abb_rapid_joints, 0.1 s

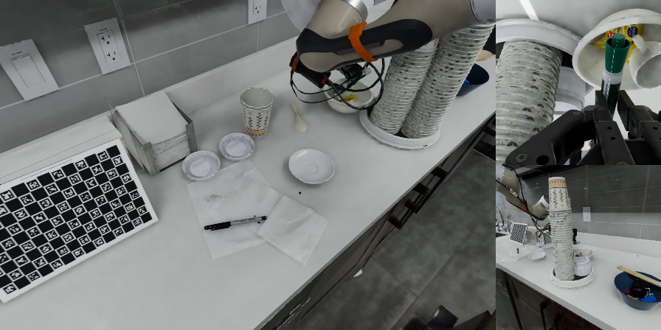R joints 22 43 -26 -77 -22 103 109, 676 -114 126, -21 -60 -77, 97 -22 -9, 16. Camera 274 586 591, 52 -42 -74, -62 -78 1
MoveAbsJ [21.6,42.6,-26.4,-77.1,-21.7,103.5,108.6], vmax, fine, tool0;
g_MoveTo 16.4;

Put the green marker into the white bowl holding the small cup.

MoveAbsJ [21.2,43.5,-26.7,-75.6,-21.1,103.1,109.8], vmax, fine, tool0;
g_MoveTo 0.0;
